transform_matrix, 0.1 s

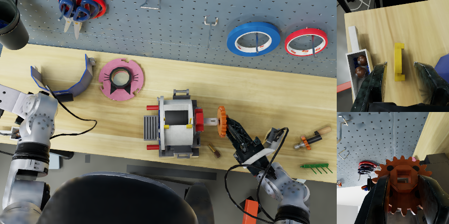R 259 -142 112, 76 64 -14, -15 -3 -99, 30. L 239 363 77, 12 62 -78, 98 -18 1, 32. Camera 105 -19 811, 23 3 -97, 14 -99 0
right matrix: 0.632 -0.152 0.760 0.259 -0.771 -0.030 0.636 -0.142 -0.074 -0.988 -0.136 0.112; gripper: 0.030
left matrix: 0.131 0.984 0.119 0.239 0.767 -0.177 0.616 0.363 0.628 0.010 -0.778 0.077; gripper: 0.032

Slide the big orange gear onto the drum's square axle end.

right matrix: 0.631 -0.150 0.761 0.259 -0.772 -0.029 0.635 -0.142 -0.074 -0.988 -0.134 0.112; gripper: 0.000
left matrix: 0.135 0.983 0.121 0.239 0.760 -0.181 0.625 0.363 0.636 0.008 -0.772 0.078
